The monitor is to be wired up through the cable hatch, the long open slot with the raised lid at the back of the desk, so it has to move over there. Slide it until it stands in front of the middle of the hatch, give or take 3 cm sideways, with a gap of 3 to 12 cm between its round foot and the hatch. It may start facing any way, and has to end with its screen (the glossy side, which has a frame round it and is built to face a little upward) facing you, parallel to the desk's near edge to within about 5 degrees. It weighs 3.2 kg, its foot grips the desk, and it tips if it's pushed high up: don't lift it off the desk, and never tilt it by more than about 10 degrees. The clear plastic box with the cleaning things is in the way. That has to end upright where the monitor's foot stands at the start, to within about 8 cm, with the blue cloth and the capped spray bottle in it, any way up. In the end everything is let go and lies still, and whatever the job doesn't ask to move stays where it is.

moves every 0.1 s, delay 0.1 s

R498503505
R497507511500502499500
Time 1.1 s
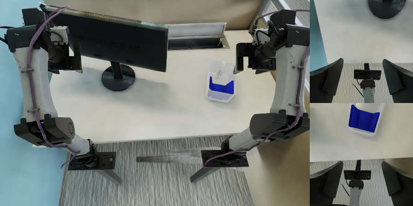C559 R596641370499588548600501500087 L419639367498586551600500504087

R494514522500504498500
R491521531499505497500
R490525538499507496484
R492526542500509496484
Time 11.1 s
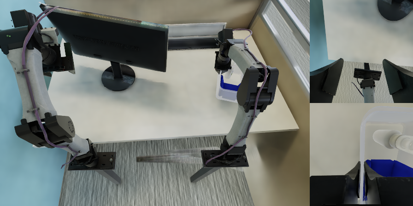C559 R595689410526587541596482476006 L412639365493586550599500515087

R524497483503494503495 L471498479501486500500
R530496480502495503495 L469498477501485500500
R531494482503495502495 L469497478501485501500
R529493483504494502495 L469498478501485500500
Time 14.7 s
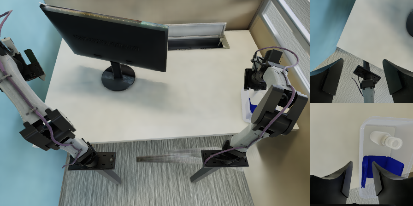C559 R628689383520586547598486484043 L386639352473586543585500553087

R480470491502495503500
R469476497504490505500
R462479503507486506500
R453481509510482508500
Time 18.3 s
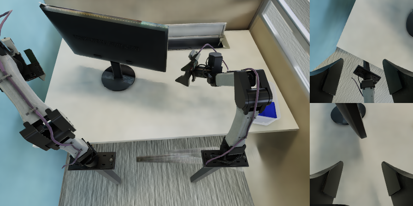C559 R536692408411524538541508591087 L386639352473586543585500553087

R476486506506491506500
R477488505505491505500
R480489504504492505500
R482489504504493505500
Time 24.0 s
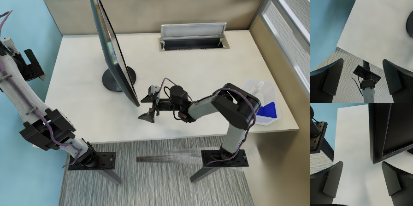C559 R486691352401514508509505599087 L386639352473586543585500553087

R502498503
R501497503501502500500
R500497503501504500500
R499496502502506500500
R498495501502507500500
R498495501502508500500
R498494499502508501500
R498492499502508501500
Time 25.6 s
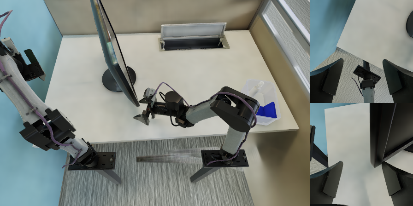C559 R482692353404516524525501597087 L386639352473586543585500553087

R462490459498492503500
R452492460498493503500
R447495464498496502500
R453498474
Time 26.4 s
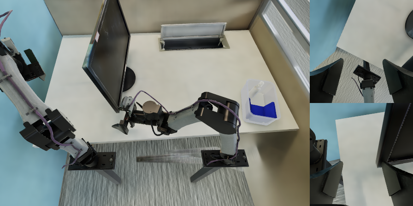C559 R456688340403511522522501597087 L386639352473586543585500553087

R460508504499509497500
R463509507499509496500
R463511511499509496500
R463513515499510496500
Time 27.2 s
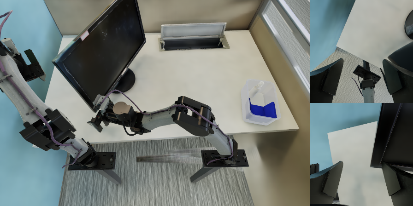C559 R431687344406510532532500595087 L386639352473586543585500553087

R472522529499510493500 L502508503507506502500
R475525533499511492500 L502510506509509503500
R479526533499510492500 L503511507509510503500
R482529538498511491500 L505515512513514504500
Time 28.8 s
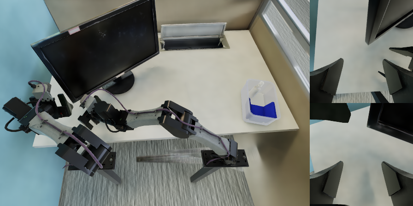C559 R419699352412525541542498591086 L398683352504551586600490501087

R529459505498508506500 L506499513516516508500
R527473505497508503500 L504494510511511506500
R527481505497508501500 L503491508508508504500
R524479507498507501500 L504494506506506501500
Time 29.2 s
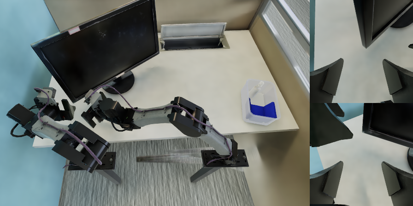C559 R426691351413523544546502589086 L399686354512541590599498488087

R522477507498507502500 L504496504505505500500
R520478508499506502500 L504497503504505499500
R519481508499506501500 L504499502502504499500
R519483507499506501500 L503500501
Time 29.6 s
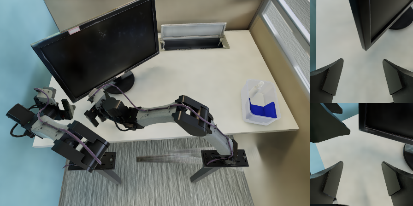C559 R430688351415524546548504587086 L399685355514538591599500485087

R519483507499506501500 L502499501
R519483507499506500500
R516483507499505501500
R514484507499505501500
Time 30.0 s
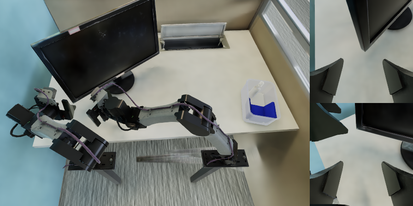C559 R433687351415524547550504587086 L399684355516537592599500483087

R513488506499505500500
R511489505500504500500
R511489504500504500500
R511489504500504500500
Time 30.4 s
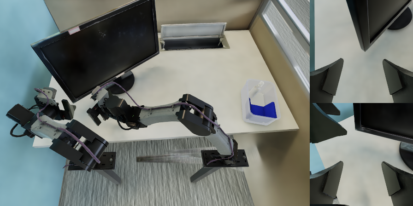C559 R433687352416524548550505586086 L399685355516537592599500483087

R509489504500504500500
R506491503
R503497502 L498498500
R502504501 L498498500
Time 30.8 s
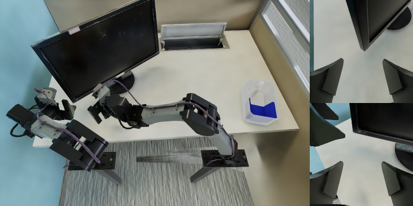C559 R436682353417523551553505584086 L400685355516537591599499483087

R501506500
R500505500
R499503500
R499502500
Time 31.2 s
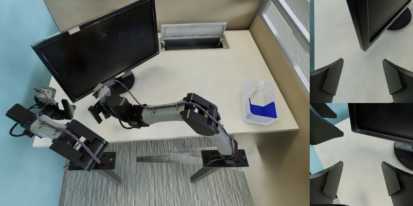C559 R436683353418524552554505584086 L399684355516537591599499483087

R499502500
R499502500
R499502499
R499502499
R499502500
R499502499
R499502499
hold
R501504503500501500500 L499504505500498500500
R503507506501503500500 L499507511
R506512513502508501500 L496513520501496500500
R510516520503512501500 L495520526501494499500
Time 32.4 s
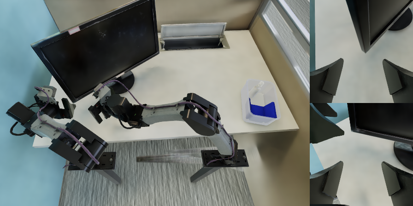C559 R437684354418524552555505583086 L399684357516537591598500483087

R513521529505517503500 L490519526500493499500
R515527535506521503500 L484512524501492501500
R518534540506524502500 L479503519503492503500
R520537541506526502500 L479500515503493504500
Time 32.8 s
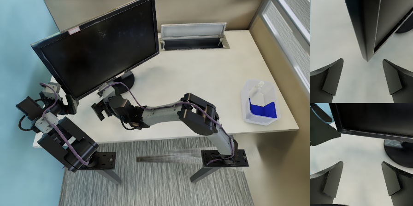C559 R440687361427520565566503575086 L399690364515539591599498485087

R516526531505520502500 L485499510503495503500
R517523531506520503500 L484497510502495504500
R518522533507521504500 L480494511503495505500
R514519527506518503500 L482493510503496505500
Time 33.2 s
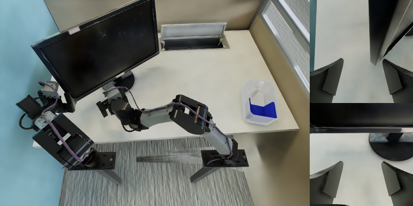C559 R445695370441516579580500560086 L395691367511539591599499489087

R516523530506519502500 L475492514503495506500
R516519533507521503500 L467492519503494509500
R510510527507517504500 L467491518503494510500
R512513529507519503500 L461493526503494511500
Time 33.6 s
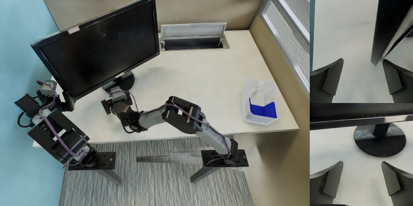C559 R451704378456513589589499545086 L393692369512540591599496489087

R515515531507520502500 L457494532503494510500
R511512526507517502500 L459494531503494510500
R510510518505512500500 L459493537504495511500
R506505509503507500500 L463492540504496510500
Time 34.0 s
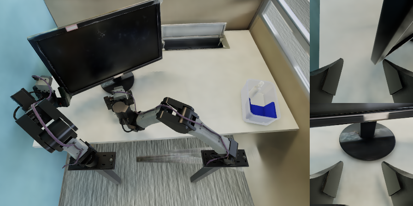C559 R454708386471507595596499529086 L386693375511541590599496490087

R501500504502504500500 L469492534504496508500
R498500502 L474492531504496507500
R498502502 L479493527504497506500
R498503501 L485492516504498504500
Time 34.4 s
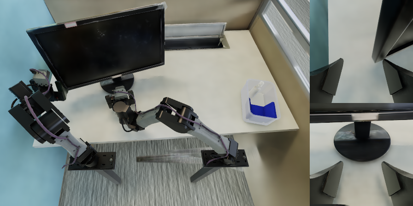C559 R456708387474506597597500526086 L380693383509542590600499491087

R498504500 L491491507505499503500
R500507500 L497489491505499502500
R500505499 L501487480506500500500
R499502499 L503486475508500500500
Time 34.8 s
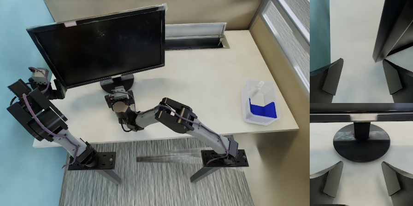C559 R456708388476505597597499524086 L378692384508541591600499491087

L505488473510499499500
R498499499 L504493477513498500471
R499499499 L500494482516497501471
L498491490514497501482
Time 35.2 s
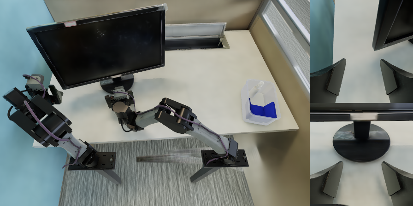C559 R456708388476505597597498524086 L377691377506536593600498495076

L495485494515497503476
L495484495514497504476
L496489492513497502486
L498491493511498501500
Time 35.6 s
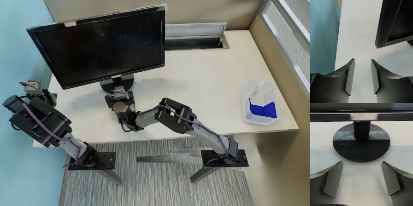C559 R456708388476505597597498524086 L376690374501526597600499499036

L498493494510498501500
L499496493510498501500
L499499491510497500500
L499499492509497500500
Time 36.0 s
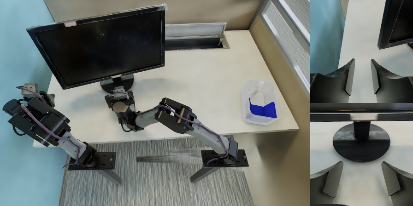C559 R456708388476505597597498524086 L374689372497517598600499503035

L501496495507498500500
L502495497505500501500
L503497497504500501500
L504500496
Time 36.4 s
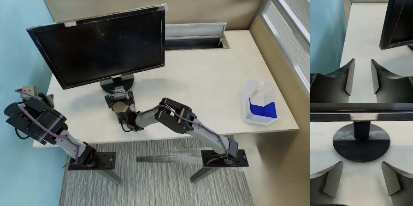C559 R456708388476505597597498524086 L373688371495512599600500505035

L504502496
L504502497
L502500499
hold
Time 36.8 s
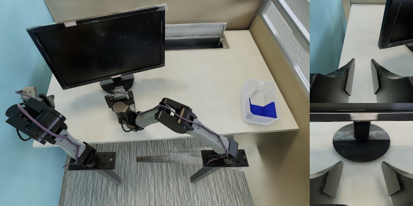C559 R456708388476505597597498524086 L373688370495510599600499505035

hold
hold
hold
hold
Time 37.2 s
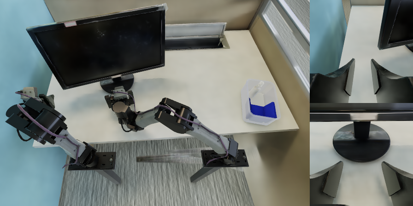C559 R456708388476505597597498524086 L374688370495509599600500505035

R498501506 L503503501499498499500
R496502512501499500500 L505504502499496499500
R492502523 L503504512499496500500
R489504535501497500500 L497500522500495501500
R488505544501497499500 L491496532501496503500
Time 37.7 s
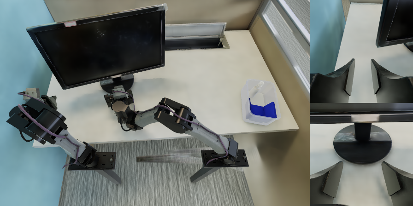C559 R454708391476503597597500524086 L376690371494511599600497506035

R487507547501496498500 L485495537501495503500
R488510535500495496500 L480489532502495504500
R488512528499495495500 L483486530503495504500
R488513523499495494500 L488487527502495504500
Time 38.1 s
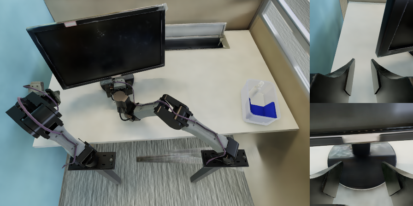C559 R452708405476500597597503524086 L376692380495512599600496506035

R489510517499495495500 L491489521502496503500
R492511517499496494500 L496489519502496503500
R494511518499497494500 L497490516502496503500
R494510515499497495500 L496490514502496503500
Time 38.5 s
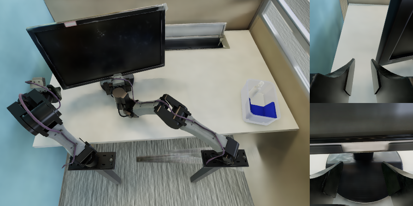C559 R449709410473500596596503527086 L376692385494512599600496507035

R496510515499498495500 L498490513502497503500
R496510514499498495500 L497490511502497503500
R495509514499498496500 L498490511502497503500
R497510512499498495500 L498490510502497504500
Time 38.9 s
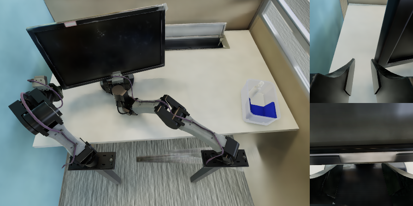C559 R447709414473499596596502527086 L378692387493513599600496507035

R498510512499498495500 L496490509502497504500
R498510512499498495500 L496490508502498503500
R497509512499498496500 L497490507502498503500
R498509511498498496500 L497490507502499503500
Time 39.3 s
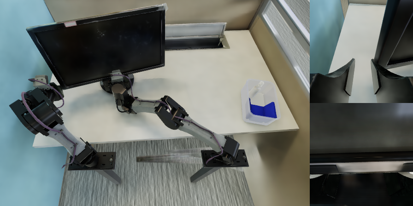C559 R446710417472499596596502528086 L378692388492513599600497509035

R500508508498499496500 L497490507502499503500
R501505507499499496500 L497490506502499503500
R502504507499499497460 L497490505502499503500
R502503507499500498460 L498492503502500502500
